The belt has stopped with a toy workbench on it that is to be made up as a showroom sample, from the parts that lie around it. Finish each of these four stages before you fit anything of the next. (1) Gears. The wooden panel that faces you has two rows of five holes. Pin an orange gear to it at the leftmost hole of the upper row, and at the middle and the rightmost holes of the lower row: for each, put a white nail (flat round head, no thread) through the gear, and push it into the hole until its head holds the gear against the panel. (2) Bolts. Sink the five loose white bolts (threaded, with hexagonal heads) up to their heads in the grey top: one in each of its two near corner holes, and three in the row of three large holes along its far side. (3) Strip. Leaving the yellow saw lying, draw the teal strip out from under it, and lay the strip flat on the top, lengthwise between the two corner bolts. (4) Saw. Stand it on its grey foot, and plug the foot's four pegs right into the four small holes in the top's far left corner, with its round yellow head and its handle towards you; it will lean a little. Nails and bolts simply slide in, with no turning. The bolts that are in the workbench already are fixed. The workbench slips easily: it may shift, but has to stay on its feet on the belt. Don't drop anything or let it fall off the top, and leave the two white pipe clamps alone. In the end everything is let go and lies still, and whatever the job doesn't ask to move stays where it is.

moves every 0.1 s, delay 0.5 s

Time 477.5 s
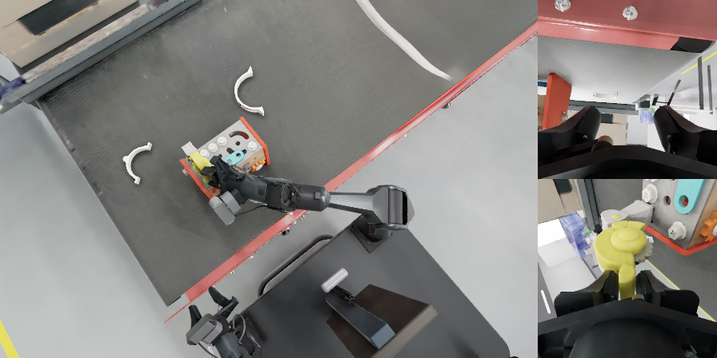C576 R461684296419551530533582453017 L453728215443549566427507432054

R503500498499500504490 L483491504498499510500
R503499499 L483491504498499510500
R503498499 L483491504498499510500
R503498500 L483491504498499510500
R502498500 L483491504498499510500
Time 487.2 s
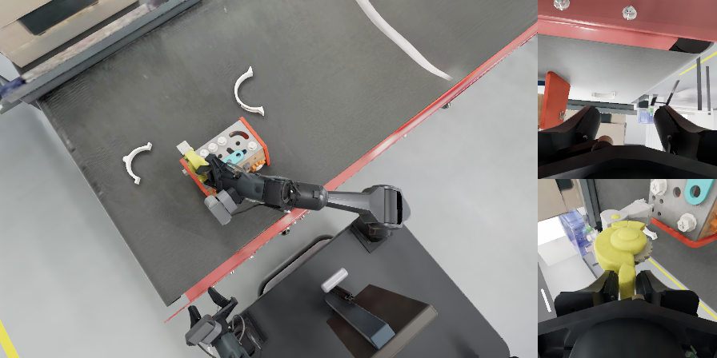C576 R459680296419552529535581452017 L452728215442549565428508431054

R508504498500500509490 L485491505498499510500
R507499499500500509490 L484491505498499510500
R507498499499500508490 L484491505498499510500
R506499498499500507490 L484491505498499510500
R507501499499501507490 L485491505498500510500
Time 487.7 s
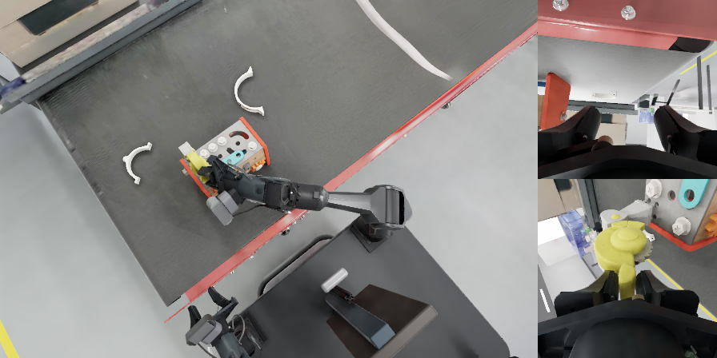C576 R460683296419551529534581452017 L452728215443549565428507431054

R506500499499501506490 L485491505498500510500
R504499499499500504490 L484491505498499510500
R503498499 L484491505498499510500
R502497499 L484491505498499510500
R502497500 L484491505498500510500
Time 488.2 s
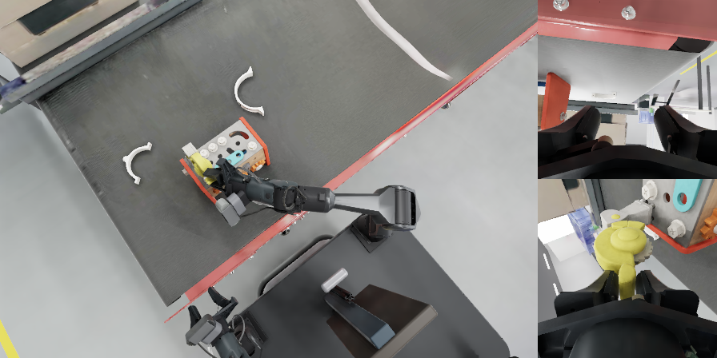C576 R462685296415544530527584453017 L452728215443549565428507431054

R502498500 L484491505498499510500
R502498500 L484491505498499510500
R502497500 L484491504498499510500
R503498500 L484491504498499510500
R503498500 L484491504498499510500
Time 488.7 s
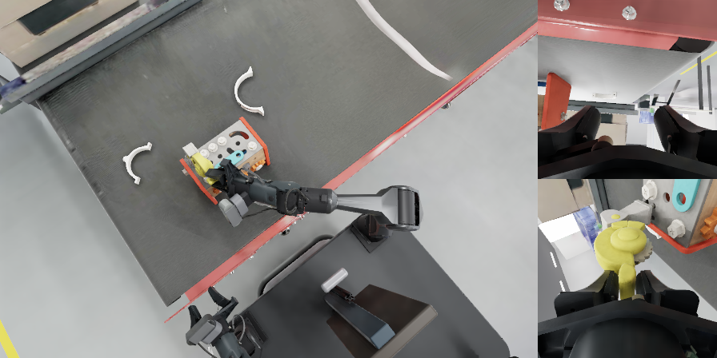C576 R463686296414541530524585453017 L453728215443549566428507431054

R502498500 L483491504498499510500
R502498500 L483491504498499510500
R502497500 L483491504498499510500
R502497500 L483491504498499510500
R503500500 L483491504498499510500
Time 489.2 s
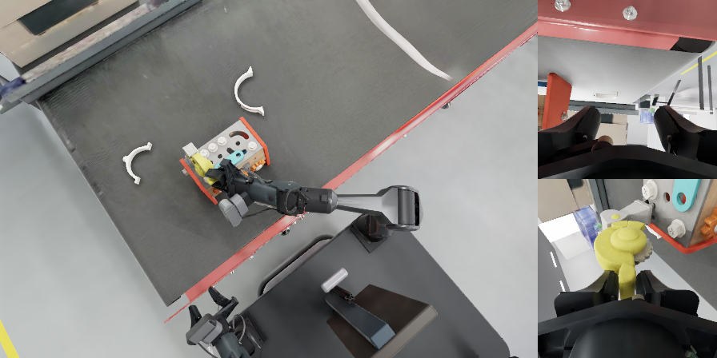C576 R463686296414541530524585453017 L453728215443549566427507432054

R504502500 L483491504498499510500
R505503500 L483491504498499510500
R506504500 L484491504498499510500
R505505501 L484491505498499510500
R503505501498501498490 L484491505498499510500
R500503502498501496490 L484491505498499510500
R498502503498502495490 L484491504498499510500
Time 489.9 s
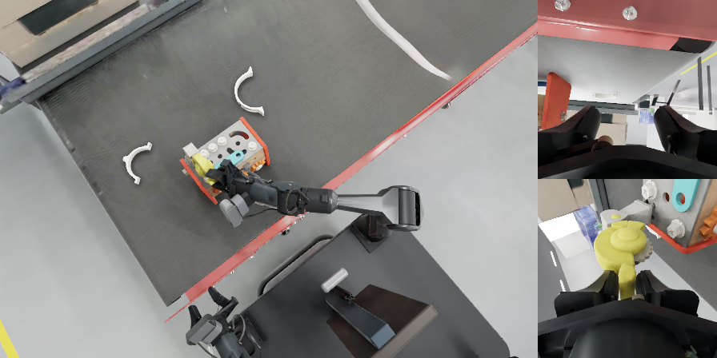C576 R463686295414541530524585453017 L453728215443549566428507431054

R496504503498502494490 L483491504498499510500
R495506503498502493490 L483491504498499510500
R494506502498501493490 L483491504498499510500
R494506501498501493490 L483491504498499510500
R495507501498501493490 L483491503498499510500
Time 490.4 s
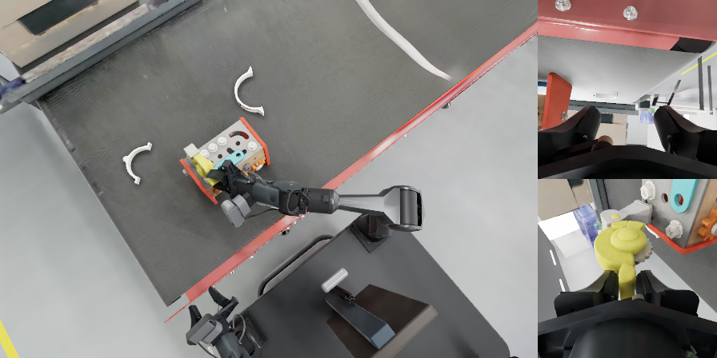C576 R464686295414541529525585454017 L453728215443549566427507432054

R495507501497501493490 L483491503498499510500
R495507501497500492490 L483491504498499510500
R495508500497500492490 L483491504498499510500
R497509500497500494490 L483491504498499510500
R499509501498501496490 L484491505498499510500
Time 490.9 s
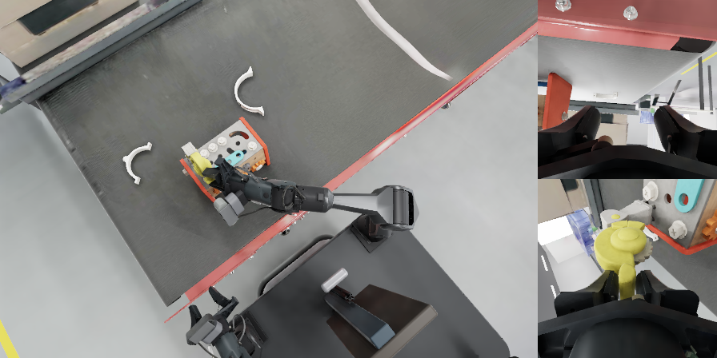C576 R461685296417547530530583453017 L453728215443549566427507432054

R500509501497501497490 L484491505498500510500
R501509501497501497490 L484491505497500510500
R501510501498501497490 L484491505498499510500
R501510501498501498490 L484491505498500510500
R501510501497502498490 L484491504497499510500
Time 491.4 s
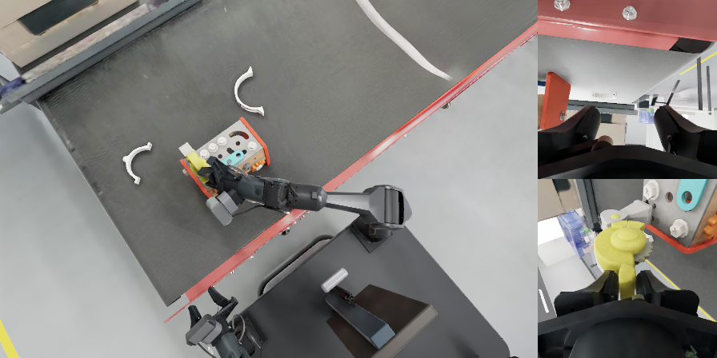C576 R459684296420552529535581453017 L453728215443549565428508431054

R501510501497502498490 L484491504498499510500
R501510501497502498490 L484491504497499511500
R501510500497501498490 L484491505498499510500
R501510500498501498490 L484491505498499510500
R501510501498501498490 L484491504498499510500
R501510501498501498490 L483491504498499510500
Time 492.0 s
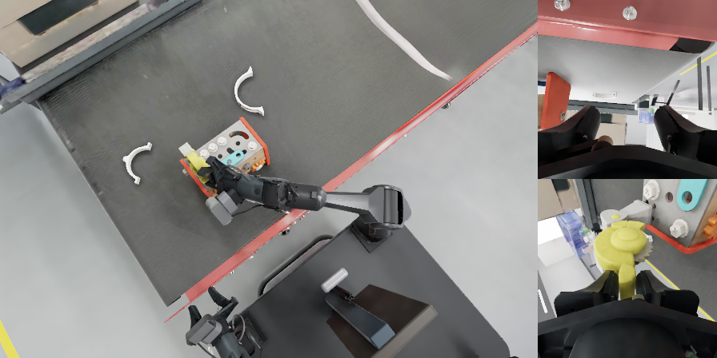C576 R459684296420553529536581453017 L453728215443549565428508431054

R501510500498501497490 L483491504498499510500
R501510500498501498490 L483491504498499510500
R501505500 L483491503498499510500
R501500500 L482491503498498510500
R501495500499501499490 L482491503498498510500
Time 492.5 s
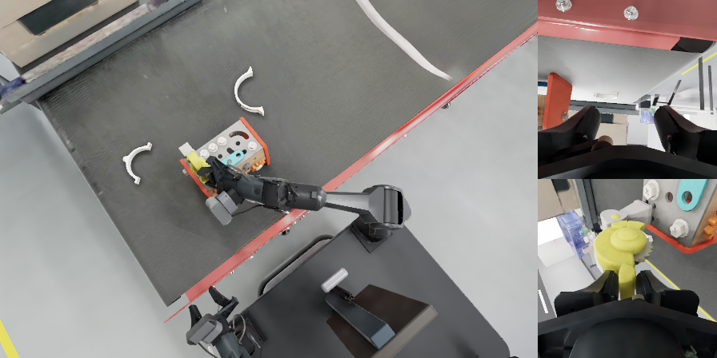C576 R459684296420553529536581453017 L453728215443549566427507432054

R501492500 L483491504498499510500
R501488499500500500490 L483491504498499510500
R501486499500499501490 L483491504498499510500
R501491499 L483491504498499510500
R501497498 L483491504498499510500
L484491504498499510500
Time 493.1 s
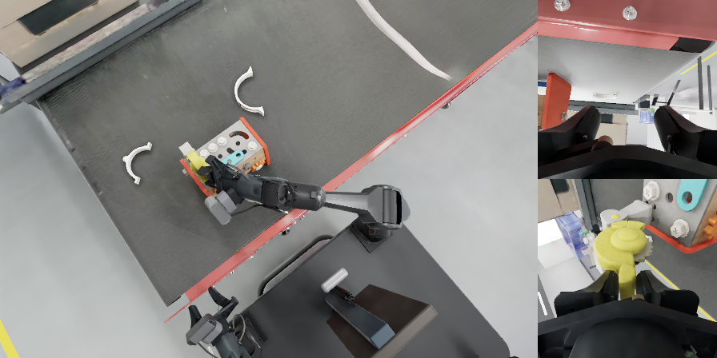C576 R459683296421553530536580452017 L453728215443549566428507431054

L484491504498499510500
L484491505498499510500
L484491505498499510500
L484491504498499510500
L483491504498499510500
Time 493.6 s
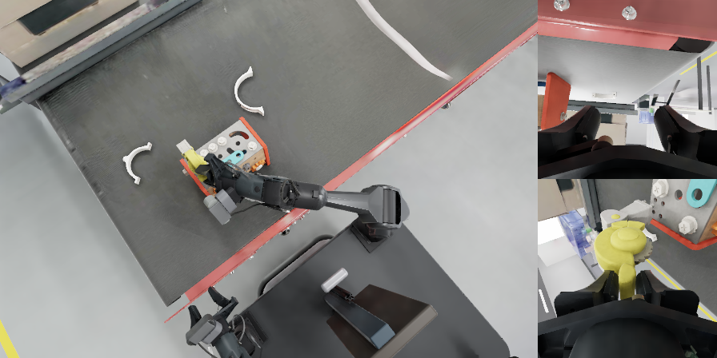C576 R459679296420552529536581453017 L453728215443549565428507431054

L483491504498499510500
L483491503498499510500
L482491503498498510500
L482491503498498510500
L483491504498499510500
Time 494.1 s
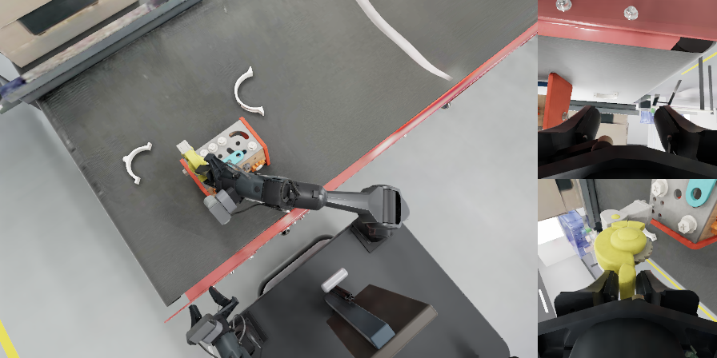C576 R459679296420553529536581453017 L453728215443549566427507432054

L483491504498499510500
L483491504498499510500
R503503500500500503490 L483491504498499510500
R506506500500500506490 L483491504498499510500
R507507499500500508490 L483491504498499510500
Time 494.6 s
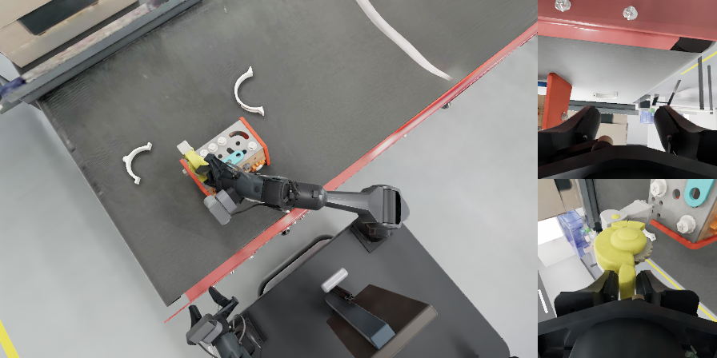C576 R459680296420553529536580453017 L453728215443549566427507432054

R505503500501500509490 L483491504498499510500
R504499500501500509490 L483491504498499510500
R503499500501500508490 L483491504498499510500
R503500500501500508490 L483491504498499510500
R503501499501500507490 L484491504498499510500
R502501499501500506490 L484491505498499510500
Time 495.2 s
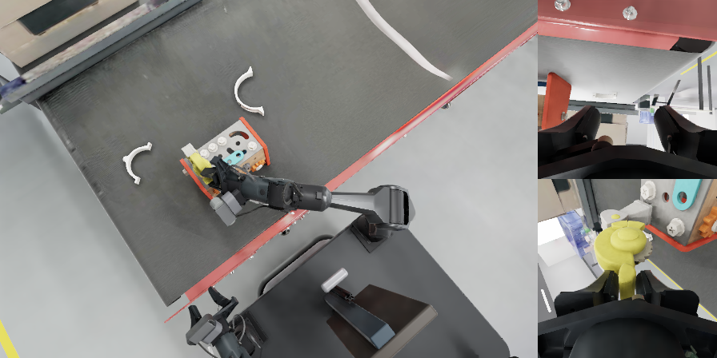C576 R461684295419551529534581451017 L453728215443549566428507431054

R500500499501500504490 L484491505498500510500
L484491504498499510500
R498499499 L484491504498499510500
R498498499 L483491504498499510500
R498498499 L484491504498499510500
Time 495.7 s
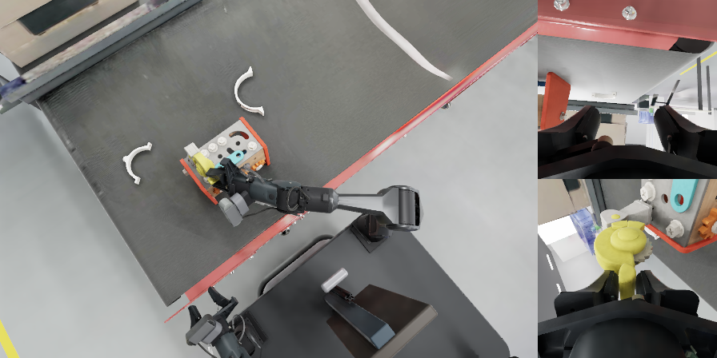C576 R464685296415543530526584451017 L453728215443549565428507431054

R498498499 L484491504498499510500
R499498499 L484491504498499510500
R498498499 L484491504498499510500
R499499499 L483491504498499510500
R499499499 L483491504498499510500
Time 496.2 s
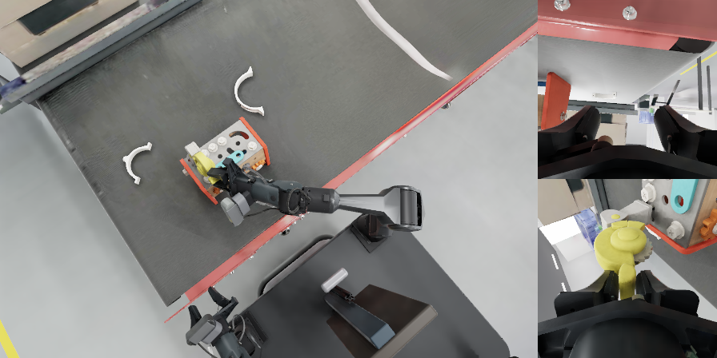C576 R464686296414541531523584451017 L453728215443549565428507431054

R499499499 L483491504498499510500
R499498499 L483491504498499510500
R499499499 L483491504498499510500
R499499499 L483491504498499510500
R499499499 L483491504498499510500
R499498499 L483491504498499510500
L484491504498499510500
L484491504498499510500
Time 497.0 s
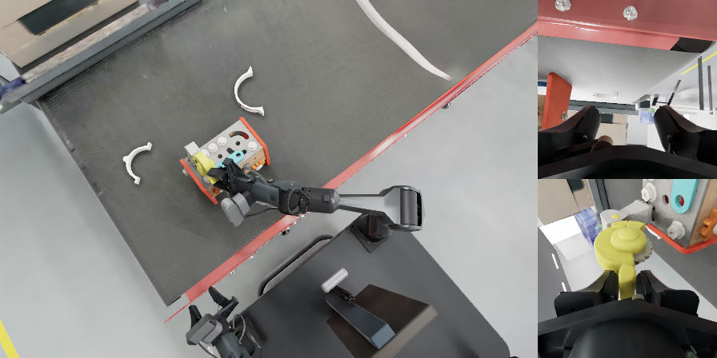C576 R464685296414541531523584452017 L453728215443549566427507432054

L484491505498500510500
R499499500 L484491505497500510500
L484491505498499510500
L483491504498499510500
L483491504497499510500
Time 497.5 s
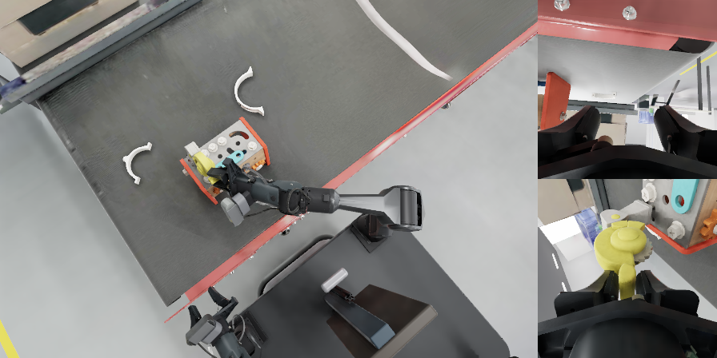C576 R464685296414541531523584452017 L453728215443549565428507431054

L484491504498499510500
L483491504498499510500
L483491504498499510500
L484491504498499510500
L483491504498499510500
L483491504497499510500
L483491504497499510500
L483491504498499510500
L483491504498499511500
L483491504497499510500
R499502499 L484491504497499510500
R499504499500499500490 L483490504498499510500
R499506499 L483491504498499510500
R500508499 L484491504498499510500
R501508499 L484491504498499510500
R503507499 L483491504498499510500
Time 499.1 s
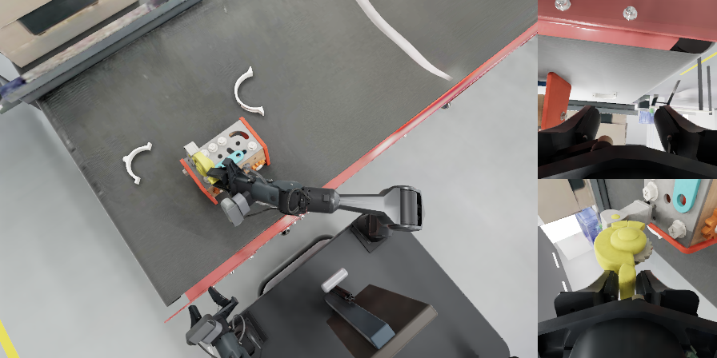C576 R464685296414541531523585452017 L453728215443549566428508431054

R501506500499500498490 L483491504498499510500
R499506501499500496490 L484491504498499510500
R497505502499501494490 L483491504498499510500
R495505502498501493490 L483491504498499510500
R493506502498501493490 L483491504498499510500
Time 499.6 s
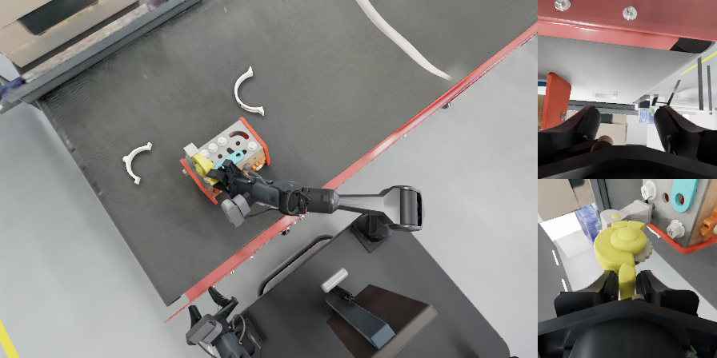C576 R464686295413540530523585453017 L453728215443549566428507431054

R493507502498501493490 L484491504498499510500
R493507502498501493490 L484491505497500510500
R494507501498501492490 L484491505497500510500
R494507501498501492490 L484491505497500511500
R494508501498501492490 L484491505498500511500
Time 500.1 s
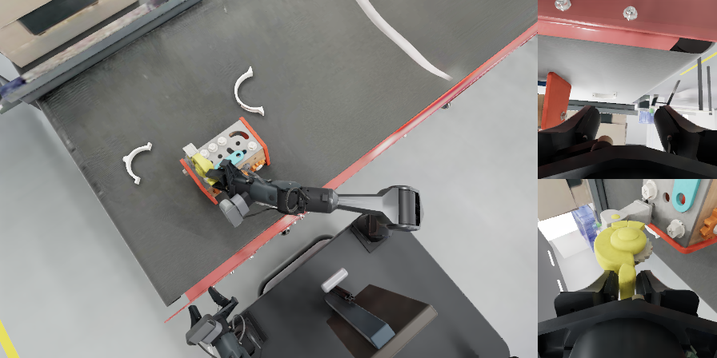C576 R463686295414543529526585454017 L453728215443549566428508431054

R494508501498500492490 L484491505498500510500
R495509500498500492490 L484491505498499510500
R497510499498500494490 L484490505498499510500
R499510500498501495490 L484490504497499511500
R499511500498501496490 L483490504497499511500
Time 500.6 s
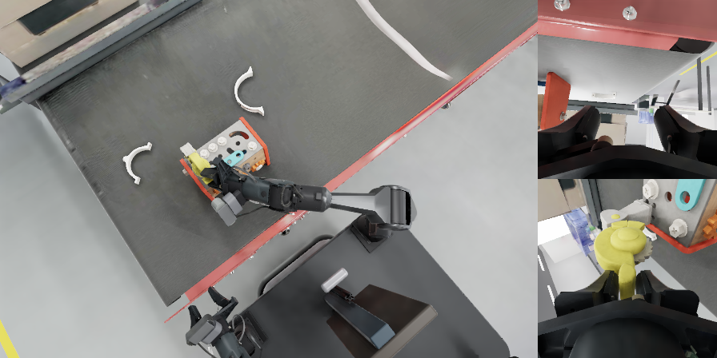C576 R460685296418548529532582453017 L453728215443549565428508431054

R500511500498500497490 L483490504498499510500
R500511500498500497490 L484490504498499510500
R500511499498500497490 L483491504498499510500
R500511500497501497490 L483491504498499510500
R500511500497501497490 L483491504498499510500
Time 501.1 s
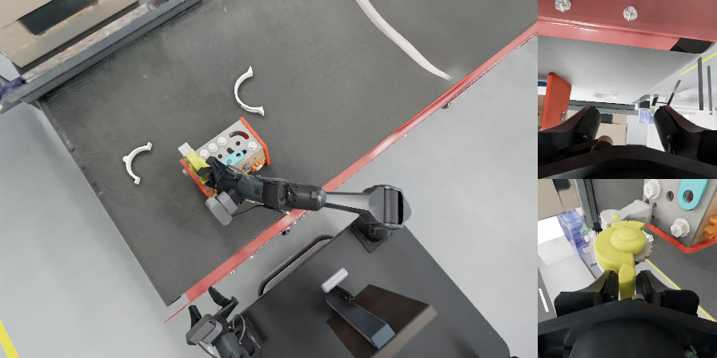C576 R459684296420552529536581453017 L453728215443549566427507432054

R500511500497501497490 L483490504498499510500
R500511500497501497490 L483490504498499510500
R500511500497501497490 L483490504498499510500
R500511500497501497490 L483491504498499510500
R500510500498501497490 L483490504498499510500
R501510499498501497490 L484490504498499510500
R501509500498501497490 L484490505498499510500
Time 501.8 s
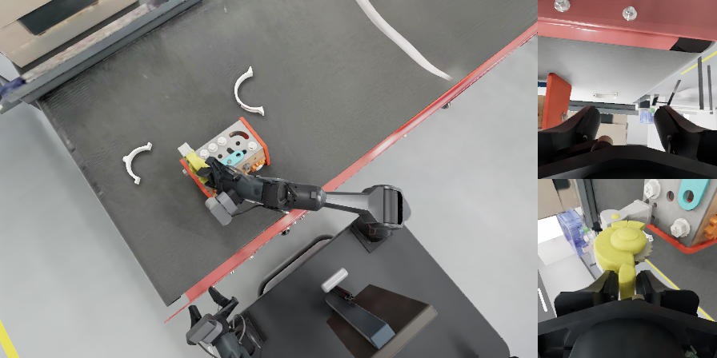C576 R459684296420552529536581454017 L453728215443549566427507432054

R501505500499500498490 L484490505498499510500
R501500500 L484490505498499510500
R501495500 L484491504498499510500
R501491500500500500490 L483490504498499510500
R501488500 L483491504498499510500
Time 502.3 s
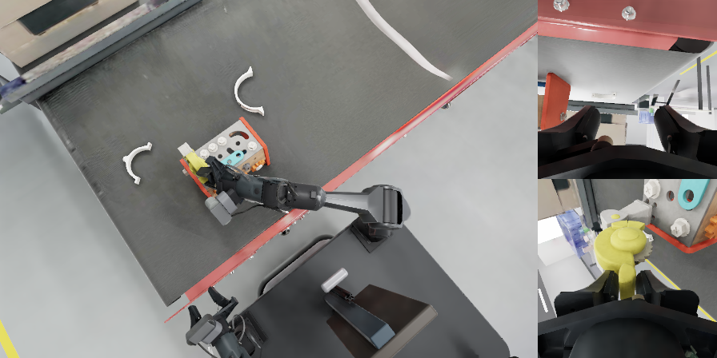C576 R458684296420552529536581453017 L453728215443549565428507431054

R501484500 L483491504498499510500
R500485500 L482490503498498510500
R500487500502499502490 L482490503498498510500
R500490500503499503490 L482490503498498510500
R500491500503499503490 L483490503498499510500
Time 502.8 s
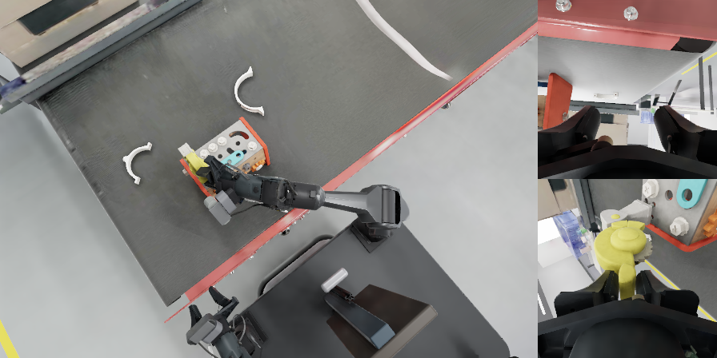C576 R458684296421554528537579452017 L453728215443549566427507432054

R500491500502499503490 L483491503498499510500
R500490500502499503490 L482491503498498510500
R500490500502499503490 L483491504498499510500
R500490500502499503490 L483490504498499510500
R500490500503499503490 L483490504498499510500
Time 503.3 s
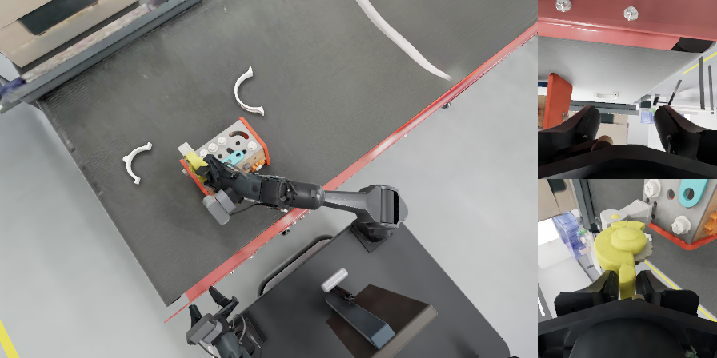C576 R459682296421555528538579451017 L453728215443549566427507432054

R500490500503499503490 L483491504498499510500
R500490500502499503490 L483490504498499510500
R500490500502499503490 L484490505498499510500
R500490500502499503490 L484490505498499510500
R500489500503499503490 L484490505498499510500
